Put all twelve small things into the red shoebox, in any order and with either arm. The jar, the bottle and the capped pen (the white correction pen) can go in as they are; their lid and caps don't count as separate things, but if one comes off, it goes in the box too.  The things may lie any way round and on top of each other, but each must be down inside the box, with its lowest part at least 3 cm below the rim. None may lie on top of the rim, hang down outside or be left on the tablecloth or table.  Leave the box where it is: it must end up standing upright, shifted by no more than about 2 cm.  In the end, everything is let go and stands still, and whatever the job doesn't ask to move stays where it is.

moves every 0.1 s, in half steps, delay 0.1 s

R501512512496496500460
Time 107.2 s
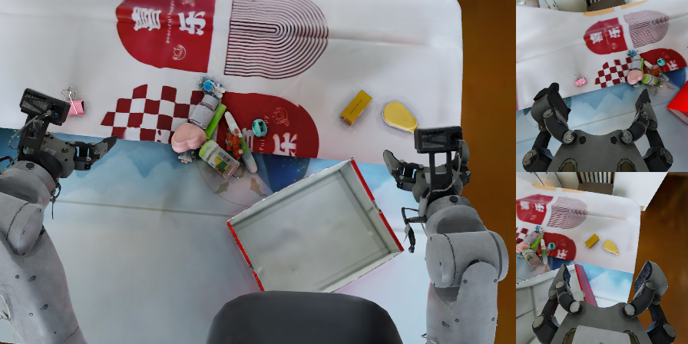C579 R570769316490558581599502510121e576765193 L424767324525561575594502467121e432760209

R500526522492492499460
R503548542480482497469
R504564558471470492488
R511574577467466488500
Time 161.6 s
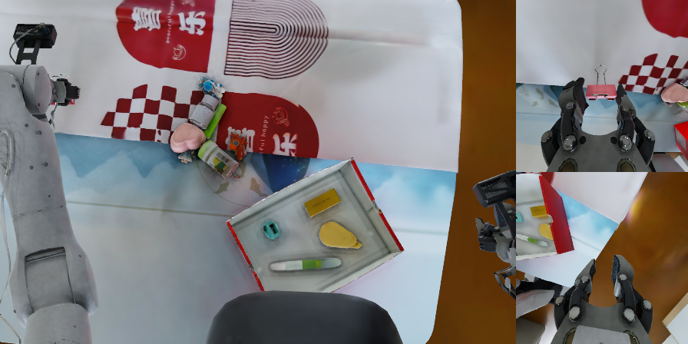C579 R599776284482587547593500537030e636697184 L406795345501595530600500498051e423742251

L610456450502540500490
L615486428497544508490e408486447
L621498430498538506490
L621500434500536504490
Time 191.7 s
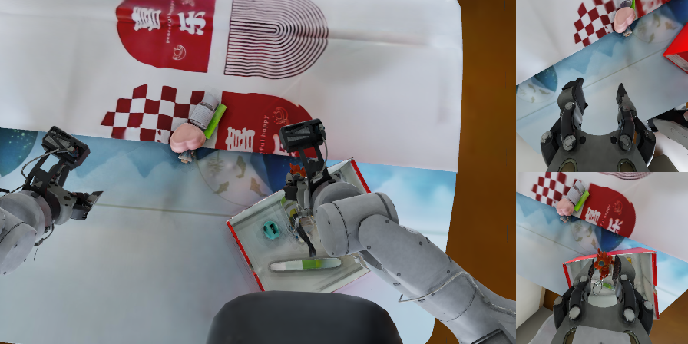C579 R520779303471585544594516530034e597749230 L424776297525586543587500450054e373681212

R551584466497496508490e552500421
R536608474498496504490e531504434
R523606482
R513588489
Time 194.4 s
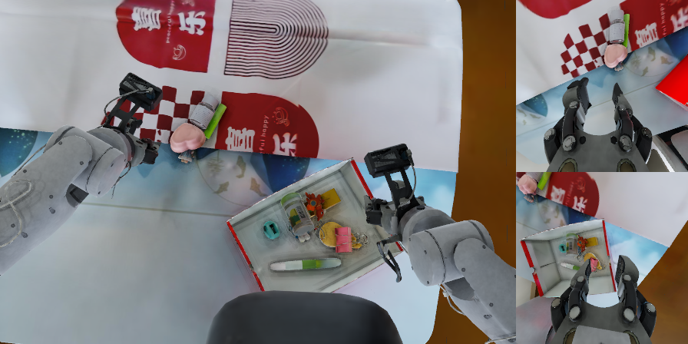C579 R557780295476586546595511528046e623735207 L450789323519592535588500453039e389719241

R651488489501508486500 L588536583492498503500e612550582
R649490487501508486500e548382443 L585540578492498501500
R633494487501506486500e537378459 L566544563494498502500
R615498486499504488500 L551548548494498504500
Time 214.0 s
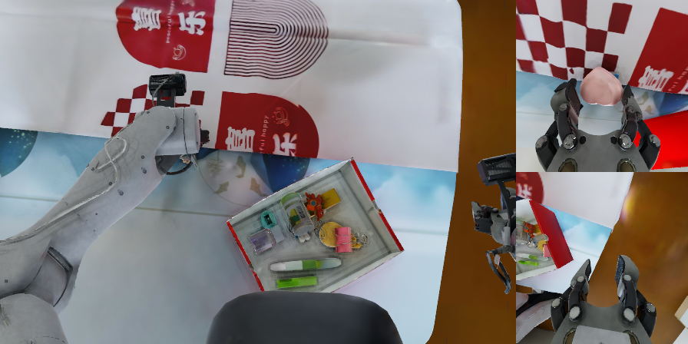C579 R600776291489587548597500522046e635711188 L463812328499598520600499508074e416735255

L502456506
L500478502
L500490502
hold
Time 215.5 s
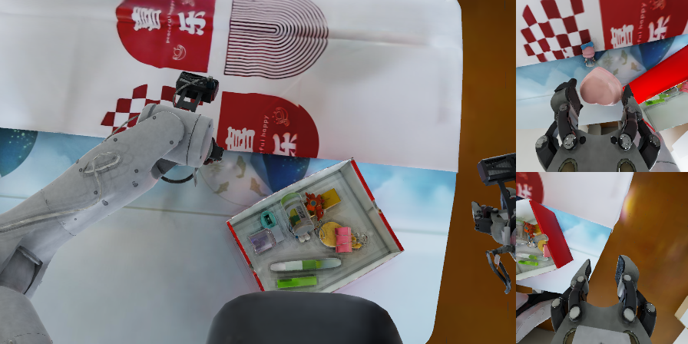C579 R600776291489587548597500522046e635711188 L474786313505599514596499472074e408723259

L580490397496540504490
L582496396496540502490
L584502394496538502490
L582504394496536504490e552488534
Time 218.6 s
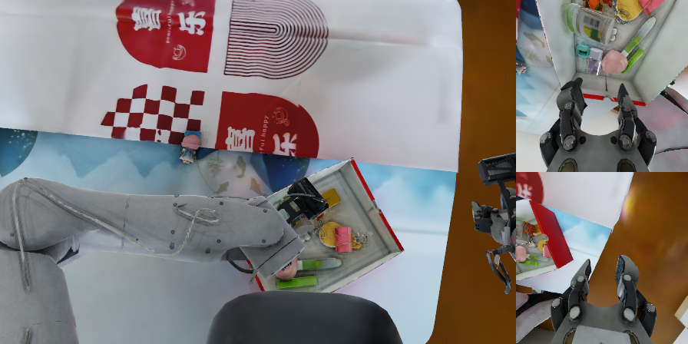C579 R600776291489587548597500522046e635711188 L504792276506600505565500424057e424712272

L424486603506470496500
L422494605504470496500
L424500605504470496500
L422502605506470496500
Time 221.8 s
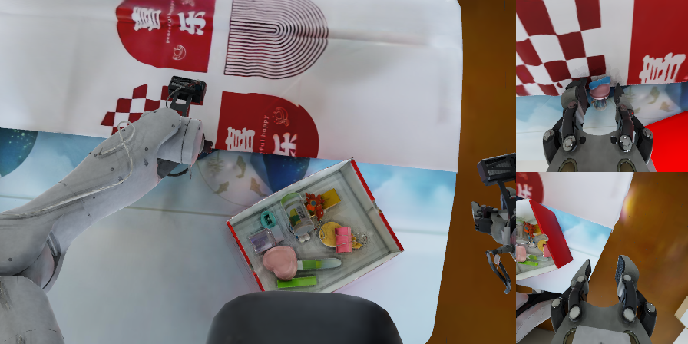C579 R600776291489587548597500522046e635711188 L466820327505598520598499481040e415725262

L498500502502500500466
L498500502502500500466
L498500500500500500466
L500484500
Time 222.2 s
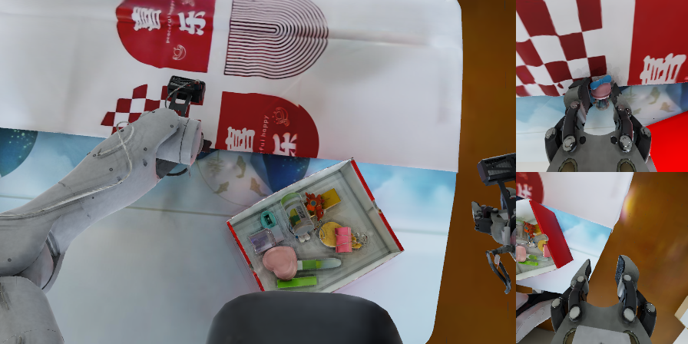C579 R600776291489587548597500522046e635711188 L466820327505598521598499481035e414725261

L500468500
L502444504
L502428504
L502436506
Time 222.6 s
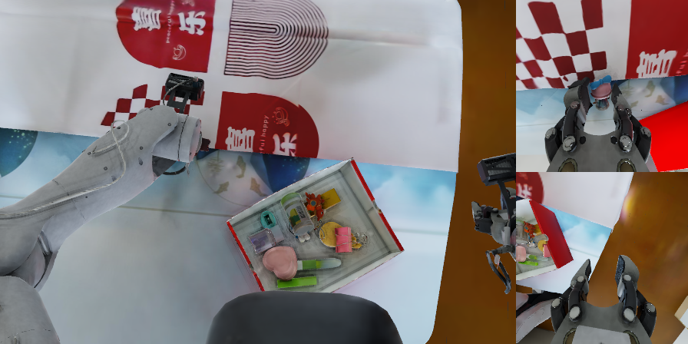C579 R600776291489587548597500522046e635711188 L465813327504598520598500481035e412722262

L502454504e486490497
L502476502e494500496
L504492502
hold
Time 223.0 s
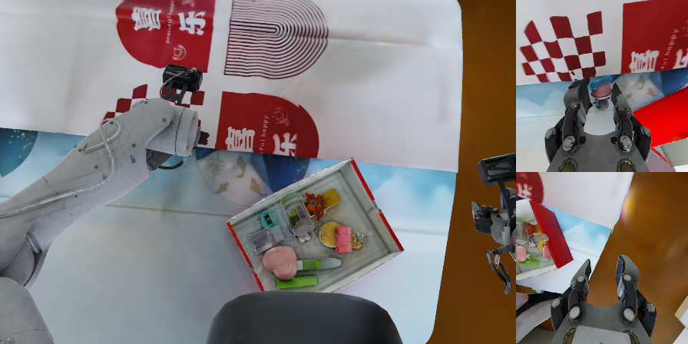C579 R600776291489587548597500522046e635711188 L465805328505598521598499481035e409719262

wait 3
L502482498
L502466496500502500490
L517436489498516498490
L530416478494528494490
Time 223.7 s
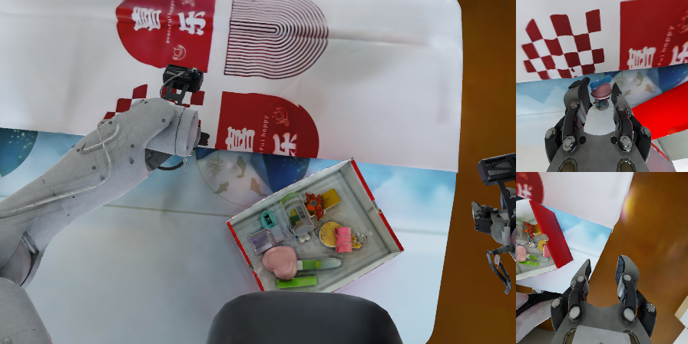C579 R600776291489587548597500522046e635711188 L466801326506598519598499478035e408718262

L557420456494534494490
L577432437492534493490
L594456422492534493490
L596474419492530495490
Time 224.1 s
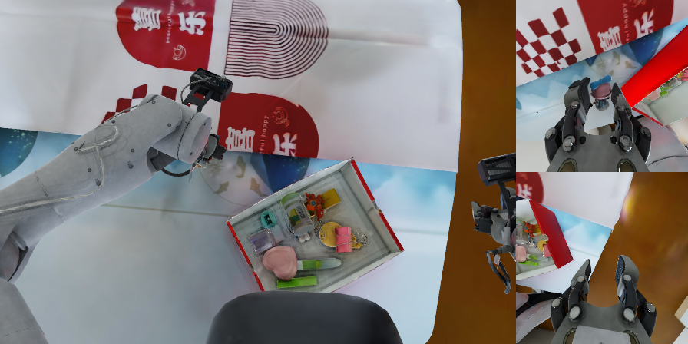C579 R600776291489587548597500522046e635711188 L479787316514598512590493457035e407712264

L598488413492530497490
L600494413492530495490
L598498413492528497490
L596500413490528497490
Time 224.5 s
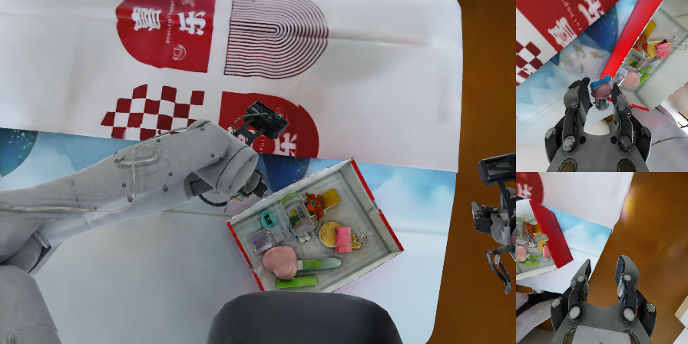C579 R600776291489587548597500522046e635711188 L499785299518598503579487440035e415714268

L599504411492528497490
L598508413492526499490
L594524413490530499490e587506518
L592538416488532499490e591508513
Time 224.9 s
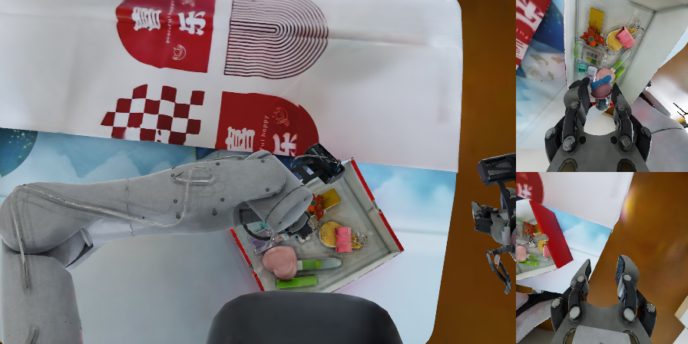C579 R600776291489587548597500522046e635711188 L519786280519598493565482426035e430717271

L571560435490534501490
L558576448490534501490
L530580468492520501490
L513572487496508502490
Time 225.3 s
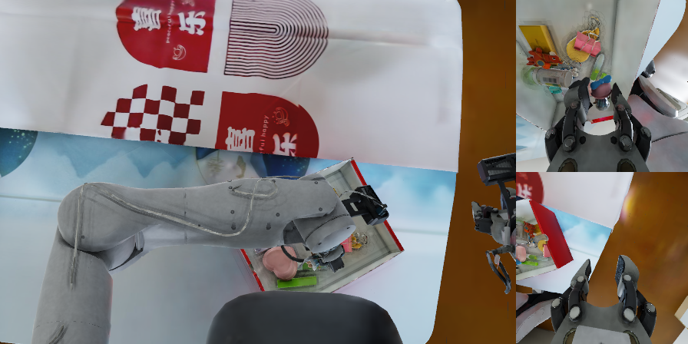C579 R600776291489587548597500522046e635711188 L533798268516597481546476415035e446721271

L500560498
L498546498
L498534498
L498528500
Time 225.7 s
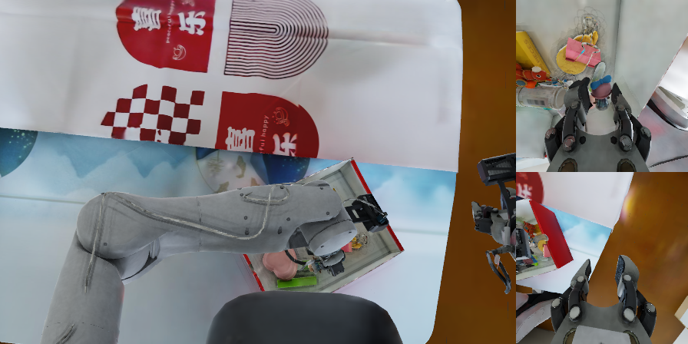C579 R600776291489587548597500522046e635711188 L534809267515597480545475414035e450725269

L500516500500500500514
L500506500500500500513
L500500500502500500511
Le502492504
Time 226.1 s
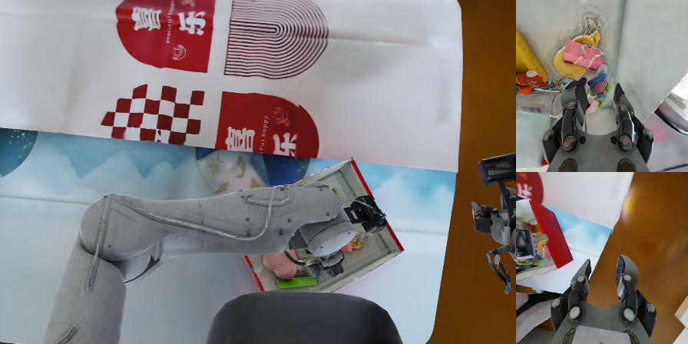C579 R600776291489587548597500522046e635711188 L534811267515597480545475414045e451726268

hold
hold
hold
hold
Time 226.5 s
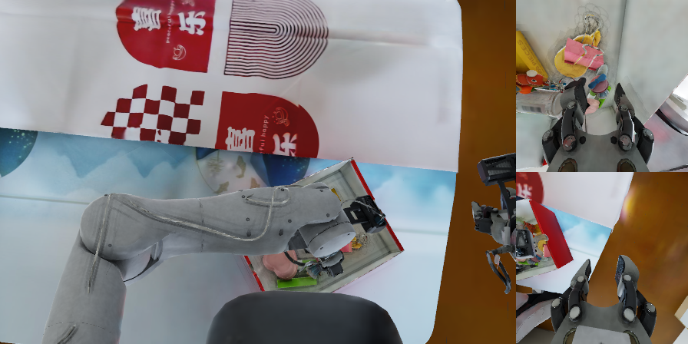C579 R600776291489587548597500522046e635711188 L534811267515597481545476414047e450725269

L502484500
L500468500
L498438504506500494500
L494418506513500489500
L479400517523500482500
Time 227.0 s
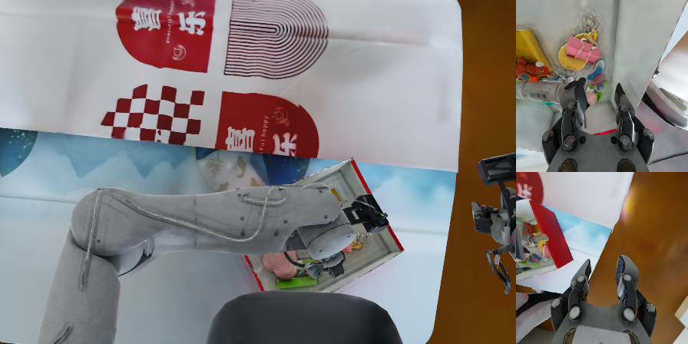C579 R600776291489587548597500522046e635711188 L534803267517597483545477413047e446722271

L464392526534498476500
L439408538536496472500
L421426544536496472500
L404454551532492476500
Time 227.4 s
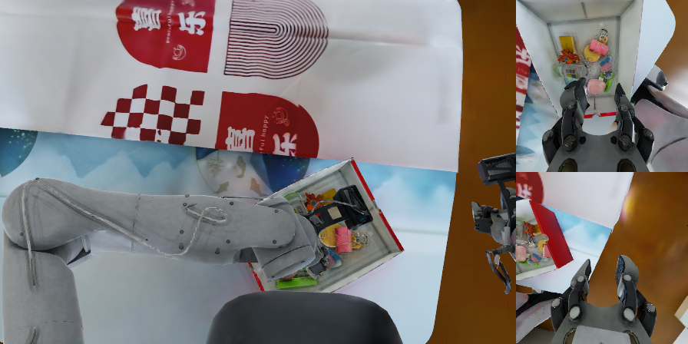C579 R600776291489587548597500522046e635711188 L525783273534594507543490410047e426714271

L402470551528492480500e364490432
L411484542515496489500e396494436
L425486533504498494500
L450488528
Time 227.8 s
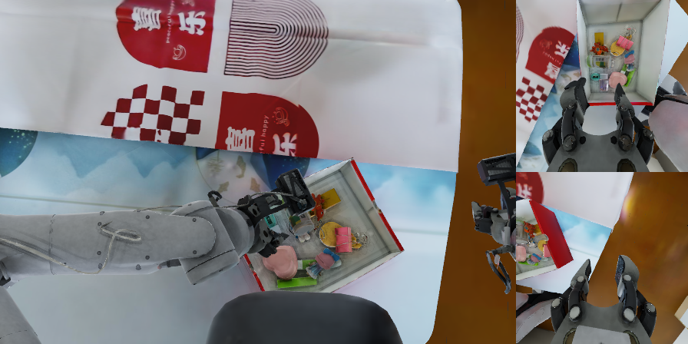C579 R600776291489587548597500522046e635711188 L507777283545587522545500411047e402711261

L465492520
L483494509
L494496504
hold
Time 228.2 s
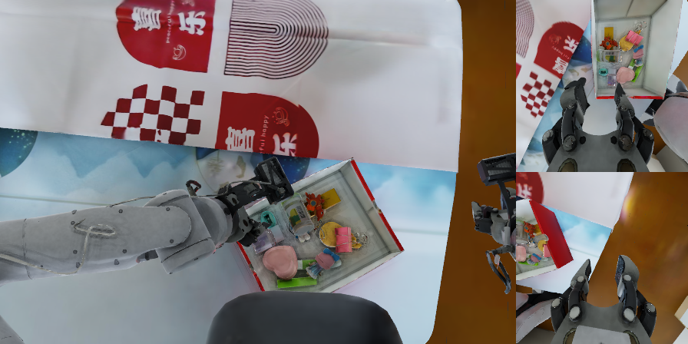C579 R600776291489587548597500522046e635711188 L501776286545586523546500411047e396708257

hold
hold
hold
hold
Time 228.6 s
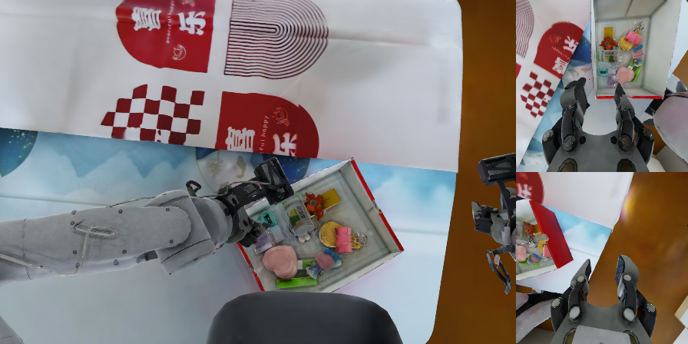C579 R600776291489587548597500522046e635711188 L501776286545586523546500411047e396708256

hold
hold
hold
hold
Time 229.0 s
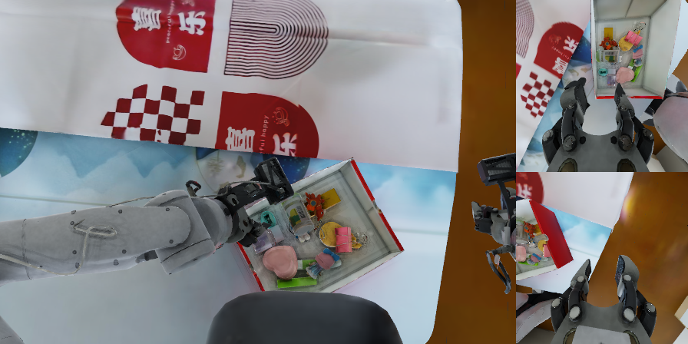C579 R600776291489587548597500522046e635711188 L501776286545586523546500411047e396708256

hold
hold
hold
hold
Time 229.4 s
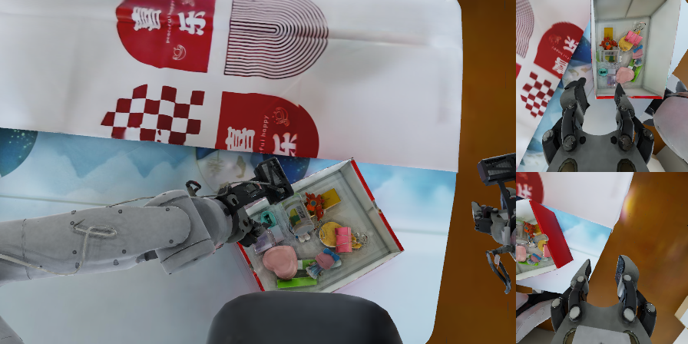C579 R600776291489587548597500522046e635711188 L501776286545586523546500411047e396708256

done
